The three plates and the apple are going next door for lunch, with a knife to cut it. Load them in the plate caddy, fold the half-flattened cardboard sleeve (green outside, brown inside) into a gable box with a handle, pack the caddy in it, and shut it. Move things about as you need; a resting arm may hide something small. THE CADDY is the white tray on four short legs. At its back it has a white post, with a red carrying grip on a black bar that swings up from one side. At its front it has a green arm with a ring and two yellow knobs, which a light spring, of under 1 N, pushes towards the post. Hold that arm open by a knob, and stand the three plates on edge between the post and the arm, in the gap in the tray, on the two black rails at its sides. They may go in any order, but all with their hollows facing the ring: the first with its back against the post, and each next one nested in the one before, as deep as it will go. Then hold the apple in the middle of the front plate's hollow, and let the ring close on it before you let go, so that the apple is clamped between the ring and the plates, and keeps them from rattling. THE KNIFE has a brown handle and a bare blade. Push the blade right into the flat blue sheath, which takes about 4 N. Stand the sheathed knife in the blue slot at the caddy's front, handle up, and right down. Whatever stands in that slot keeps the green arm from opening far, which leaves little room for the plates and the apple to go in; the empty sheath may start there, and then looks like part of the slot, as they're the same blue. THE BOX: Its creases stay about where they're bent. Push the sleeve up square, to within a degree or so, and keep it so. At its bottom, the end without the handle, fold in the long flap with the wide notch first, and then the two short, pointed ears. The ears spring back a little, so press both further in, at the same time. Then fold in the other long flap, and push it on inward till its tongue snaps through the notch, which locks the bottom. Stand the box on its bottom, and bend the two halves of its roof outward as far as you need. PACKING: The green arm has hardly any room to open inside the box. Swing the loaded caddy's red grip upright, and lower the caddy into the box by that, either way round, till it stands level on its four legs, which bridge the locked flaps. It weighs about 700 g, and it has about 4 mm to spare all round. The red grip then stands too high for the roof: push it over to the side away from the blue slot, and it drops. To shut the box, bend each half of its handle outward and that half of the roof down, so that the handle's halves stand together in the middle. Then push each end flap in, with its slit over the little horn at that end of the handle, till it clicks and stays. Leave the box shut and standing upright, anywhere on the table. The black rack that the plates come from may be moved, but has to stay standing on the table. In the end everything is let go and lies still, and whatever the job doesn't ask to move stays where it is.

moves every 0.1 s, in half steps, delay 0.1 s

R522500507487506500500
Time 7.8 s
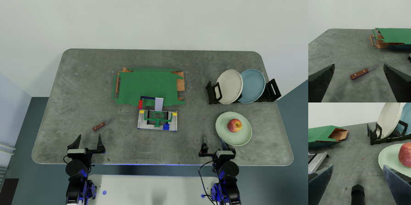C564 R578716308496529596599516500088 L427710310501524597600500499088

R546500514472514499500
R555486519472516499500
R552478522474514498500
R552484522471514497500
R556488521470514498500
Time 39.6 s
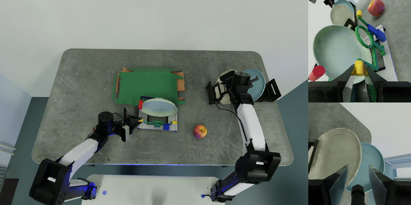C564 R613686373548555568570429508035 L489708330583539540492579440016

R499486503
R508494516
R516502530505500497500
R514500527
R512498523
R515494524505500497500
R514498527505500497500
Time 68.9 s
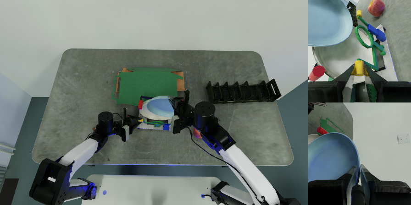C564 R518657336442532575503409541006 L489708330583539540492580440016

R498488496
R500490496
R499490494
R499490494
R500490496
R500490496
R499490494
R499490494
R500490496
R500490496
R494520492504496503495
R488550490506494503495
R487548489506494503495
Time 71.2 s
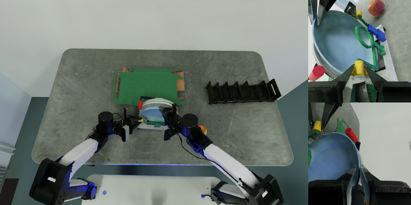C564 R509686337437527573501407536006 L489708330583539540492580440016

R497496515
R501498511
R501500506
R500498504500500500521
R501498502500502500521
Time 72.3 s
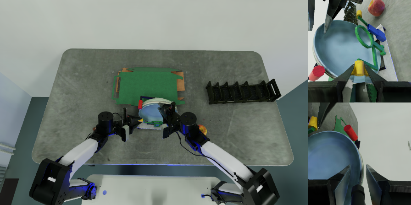C564 R508687340437525573502406534026 L489708331583539540492579440016

hold
R520492478
R540484456
R542486455
R547504460493504499500
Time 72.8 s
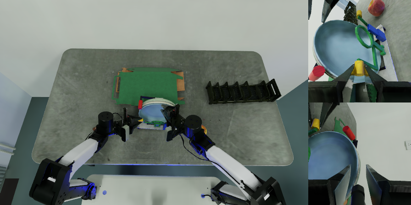C564 R513682334436523573504406533026 L489708331583539540492579440016

R558516461489506501500
R566516459486508503500
R542514472490504503500
R528518481485508506540
R528524485480512508540
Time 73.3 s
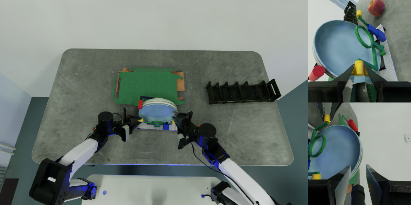C564 R524683328439526575506407537033 L489708331583539540492579440016

R536526486474518511540
R536530488471522513528
R538532487467524515516
R540534486465526516505
R539534484464528517500
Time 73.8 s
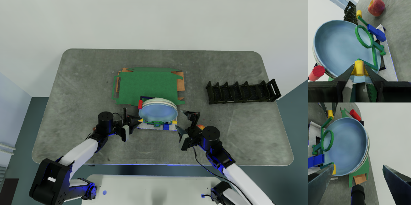C564 R532687325446535577521417552087 L489708331583539540492579440016

R539534484464528517500
R542532485466530518500
R540528486468530517500
R540526486469532518500
R540526486471532517500
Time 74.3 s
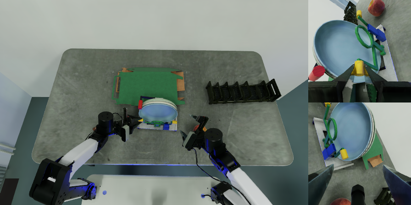C564 R542695322459551576545439565087 L489708331583539540492579440016

R540524486471532517500
R538524487473532517500
R537524485473534517500
R539524484475534517500
R540522486475536517500
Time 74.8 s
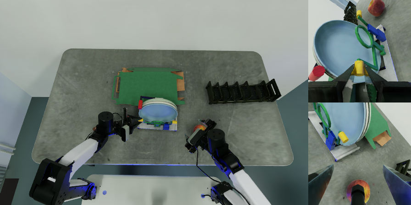C564 R551701318470562572567460562087 L489708331583539540492579440016

R538522487475536517500
R539524484476536515500
R539524484476536515500
R539524484478538514500
R537522485478538514500
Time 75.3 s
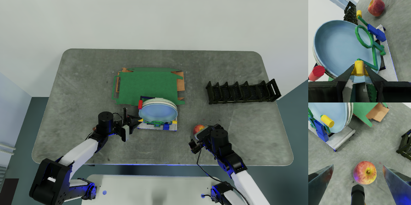C564 R560707315481573566586480547087 L489708331583539540492579440016

R536520486480536513500
R532518488483530511500
R527514491487524509500
R515508494494516505500
R511506494496512505500
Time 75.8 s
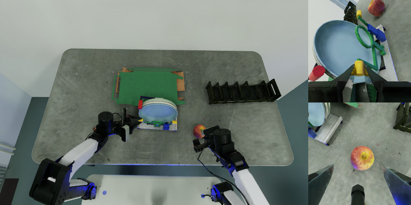C564 R567711312488579560595492529087 L489708331583539540492579440016

R513506495493514504500
R516510492491514505500
R517510493491514505500
R515508494493514504500
R511506494495512503500
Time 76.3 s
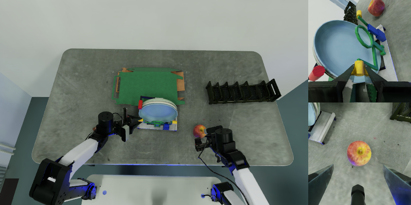C564 R570714311491582556598497520087 L489708331583539540492579440016

R507502496496508502500
R504500498
hold
hold
hold
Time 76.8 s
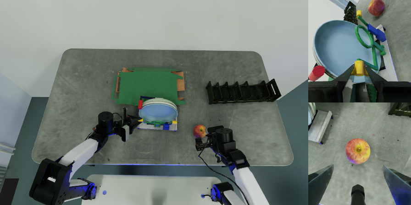C564 R570714310492583555598498517087 L489708331583539540492579440016

R502518512
R500538525
R497550533
R495548534
R497542533
R497536529
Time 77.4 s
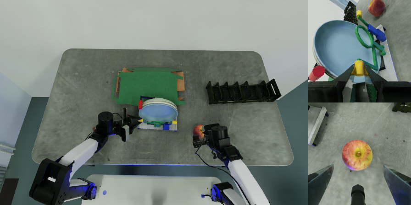C564 R569724317492584554599498517087 L489708331583539540492579440016

R499530523
R500518513
R501516511
R501518511
R500520509
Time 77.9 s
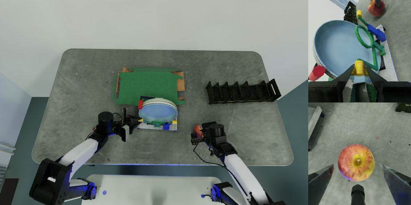C564 R569728320492583555599498517087 L489708331583539540492579440016

R500516509
R500516509
R499516507
R501516506
R501512502502498499465
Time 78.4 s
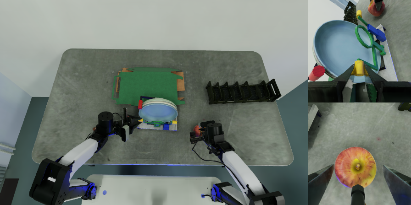C564 R568732323492583555599498516087 L489708331583539540492579440016

R502508499502498499465
R502504499500500500479
R501504497500500500485
R501504497499500498486
R501504497499500498486
R503504496
R501504497
R501504497
R503504496
R501504497
R501504497
R503504496
R501504497
R501504497
R503504496
R503504496
R501504497
R503504496
R501460497
R501416497
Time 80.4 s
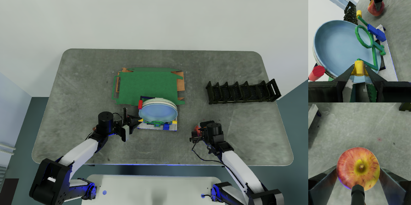C564 R568731323492583555599498517067 L489708331583539540492580440016

R483402493500502500490
R466418482498506501490
R451448471496512500490
R446464474499516498490
R450474477499518498490
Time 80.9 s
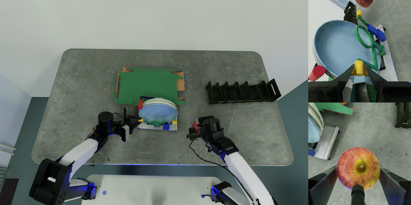C564 R558711320493582556599498515067 L489708331583539540492580440016

R450472481500518500490
R447472480502520499490
R444472479502520499490
R445474481502520499490
R446472483504520498490
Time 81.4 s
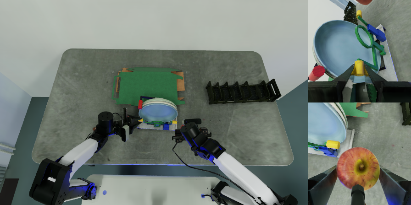C564 R542704315498582557600499504067 L489708331583539540492580440016

R449474484504518498490
R448474491504518498490
R445474499504518498490
R456480502504514498490
R462484518503510496490
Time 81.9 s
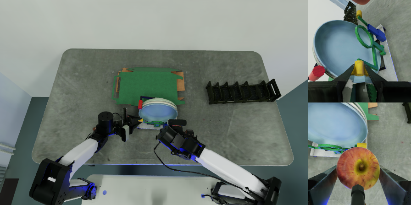C564 R526698312503582558600500494067 L489708331583539540492580440016

R458484531502508495490
R454484537504508495490
R475492522503506496490
R487496523502504495490
R487496527502502495490
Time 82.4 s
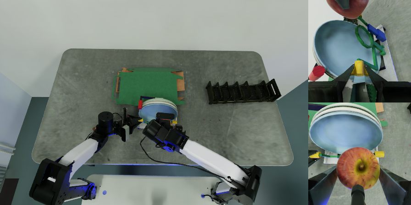C564 R517695318505581558600501491067 L489708331583539540492580440016

R485498528502502495490
R490498523502500495490
R493498517501500493490
R495500516501500493490
R496502513501500493490
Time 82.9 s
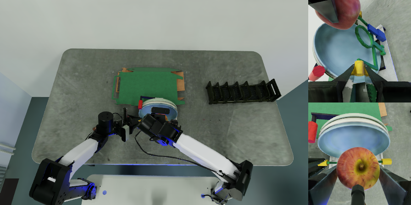C564 R512694323505581558599501490067 L489708331583539540492580440016

R498502514
R498502514
R498502514
R502502508
R505504504
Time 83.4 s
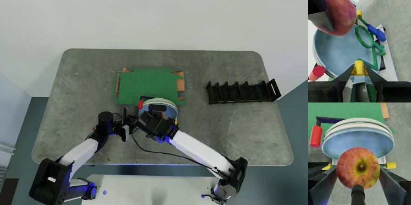C564 R510693325506581559599500490067 L489708331583539540492580440016

R506504503
R506504503
R506504503
R506504503
R506502503
R505500502
hold
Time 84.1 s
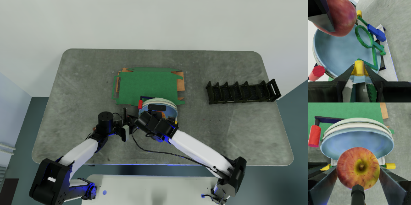C564 R511694326507581558599499490067 L489708331583539540492580440016

hold
hold
R504512525496496500490
R507524548490492498490
R502532551491492500490
R498534539494492501490
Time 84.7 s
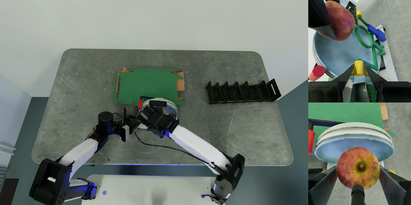C564 R513696332508582556600496491067 L489708331583539540492580440016

R490534523497492504490
R492538520
R493540513
R493538508
R494526505
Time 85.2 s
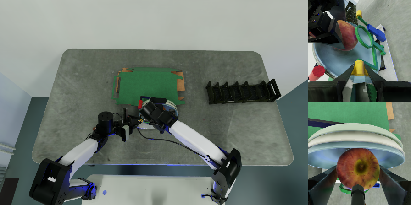C564 R512705337506583555600496495067 L489708331583539540492580440016

R494524505
R496526505
R497522506
R497518508 L501500502498500501490
R497520508 L500500504494500501490
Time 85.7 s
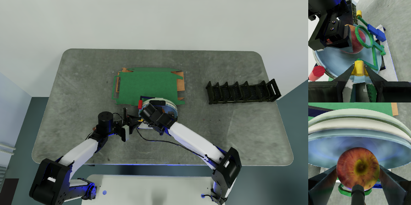C564 R512709336505584555600496496067 L489708331583539540492579440016

R497522508 L500500504494500501490
R499520507 L500500504494500501490
R499518507 L501500506491500500490
R500518504 L502502508488500502490
R500518504 L501502506491498500490
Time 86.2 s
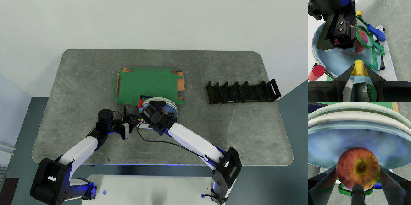C564 R512709337505583556600497496067 L489708332583541538491577436016

R501518502 L502504504494498501490
R500518500 L501504502
R500518500 L501504502
R500518500 L501504502
R500518500 L501504502
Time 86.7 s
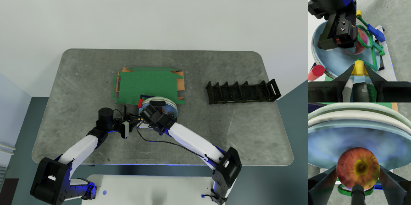C564 R512710337505582557600498495067 L489708332583542537491575435016

R500518500 L501504502
R500518500 L501504502
R500518500
R500518500
R499516498
R499518498
R499518498
R499514489 L501502493506498499490
R499512480 L499504485517498498490
R498518483 L499502489515498499490
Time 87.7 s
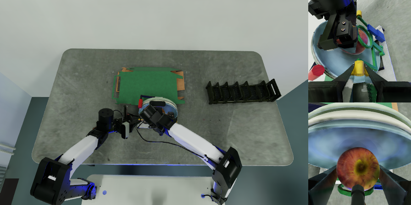C564 R512711336505583556600496496067 L489708331583540539492578437016

R498518492 L498498496507500501490
R498520492
R500524491
R499522498
R499522503493500499490
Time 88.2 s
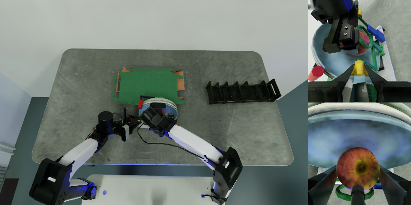C564 R512712336505581558600497495067 L489708331583539540492579439016

R497516504493500499490
R498512505494500501490
R497508506495500503490
R497506508
R498502510
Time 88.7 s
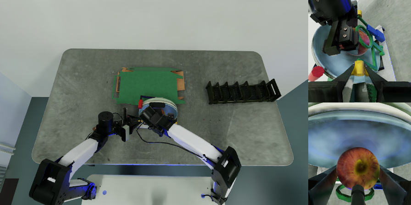C564 R512712336506583556600496495067 L489708330583539540492579439016

R498498510
R499494512
R500490513
R500490513
R499492512
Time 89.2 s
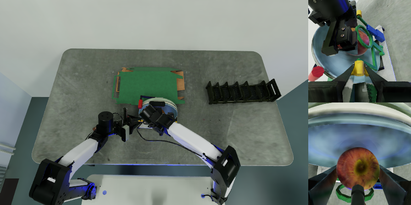C564 R512712336505584553600496496067 L489708330583539540492579439016

R498492513
R500492513
R500492513
R498492513
R498492513
R500492513
R500492513
R499492512
R498492514
R498492514
R499492512
R499492512
R500492513
R498486514
R498480514
R497476515505502502490
R498472517506502503490
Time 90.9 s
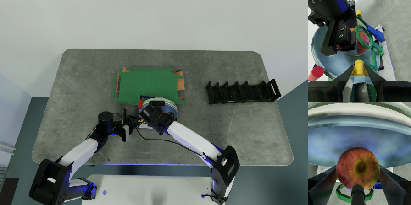C564 R512712336506585552600495496067 L489708330583539540492579440016

R498468517508502503490
R498466517508502503490
R497472515508502503490
R498480514508502503490
R498484514508502503490
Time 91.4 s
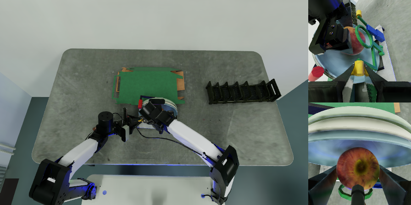C564 R511709337505586551600496497067 L489708330583539540492579440016

R498482514508502503490
R498482514508502503490
R498484514508504503490
R498482514508504503490
R498482514508504503490
R498484514508502503490
R498484514510502502490
R498484514509504504490
R498482514509504504490
R498482514511504503490
R498484514510502502490
R498482514510502502490
R498494501509504504490
R498504488509504504490
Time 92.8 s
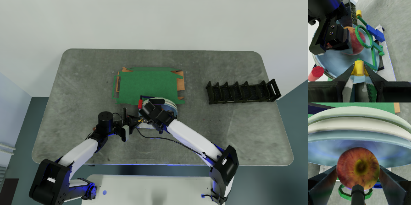C564 R511709337505585552600496497067 L489708330583539540492579440016

R500514491508504503490
R497516495
R496516500
R496522497
R496518502
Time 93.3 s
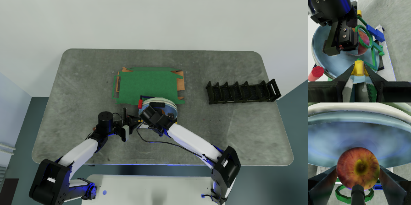C564 R512713337506583556600496495067 L489708330583539540492579440016

R497516508
R495516512495498503490
R494516519495498503490
R496510518
R498506513
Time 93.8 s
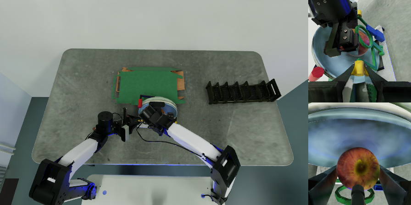C564 R511713338506583555600496496067 L489708331582539541492580440016

R499500512
R499496512
R499492512
R499486512
R500482513
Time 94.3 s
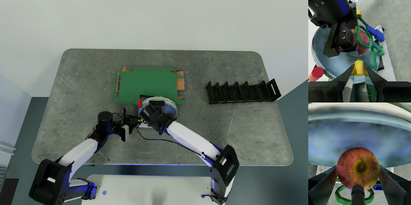C564 R511713338505585553600496497067 L489708331582539541492580440016

R498478514505502502490
R499478516506504503490
R499480516508504503490
R499482516508504503490
R499482516510504502490
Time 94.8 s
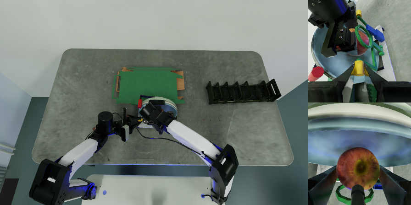C564 R511712337505586551600496497067 L489708331582539541492579440016

R499482516510504502490
R499482516510504502490
R499482516510502502490
R499482516510504502490
R499482516510504502490
R499482516511504503490
R499482516510504502490
R499482516510504502490
R499482516510504502490
R499482516510504502490
R499482516510504502490
R500484513510504502490
R498488510510504502490
R499492507508502503490 L500498504496500500490
R501494506508502503490 L498498510491498500490
R498494505506502503490 L499498512489498501490
R498494505506502503490 L500498513487498500490
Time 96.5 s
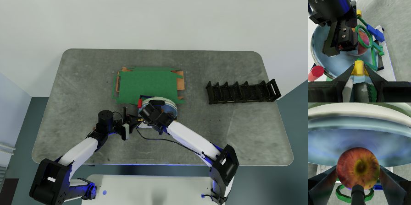C564 R511712338506585553600495496067 L489708332582541540492577437016

R499494503 L498500514485498501490
R499496503 L498500514485500501490
L499500512489498501490
L498502510
L497502508500496500524
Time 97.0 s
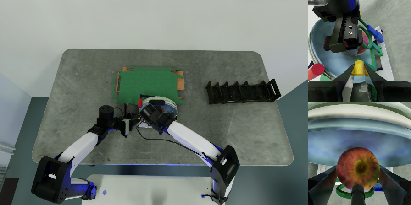C564 R512712339506583555600496496067 L489708333583545534491571430017

L497502508501496502524
L496500513504494503518
L490494528509488504500
L489492531511488503500
L489492531512488505500
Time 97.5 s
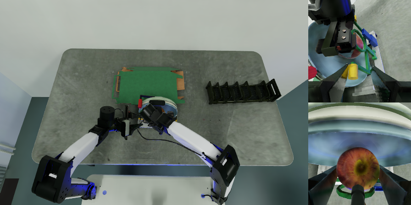C564 R512712338506583555600496495067 L490710330584546529489567426039

L489492531512488505500
R499498498498500501519 L489492531512488505500
R499498498500500500519 L489492531512488505500
R499498498499500498513 L489492531512488505500
L489492531512488505500
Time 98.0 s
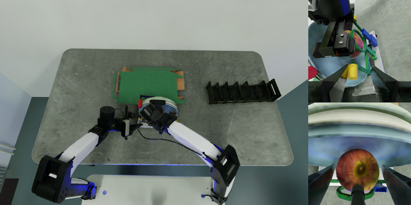C564 R512712339505583556600498494084 L490710331584546529489567426039

R500502496 L490494528511490503500
R502504495 L492496520508492503500
R501504493 L495498512505496502500
R501506493 L470486500504496503500
R501506493 L446474487
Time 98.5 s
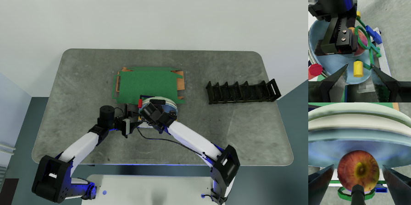C564 R512711339505583556600498494084 L488708333582546534491569428039

R501504493 L433466476
R501506493 L454480481
R501480477 L454484481
R501456459 L442482480
R500438448 L431474480500498500500
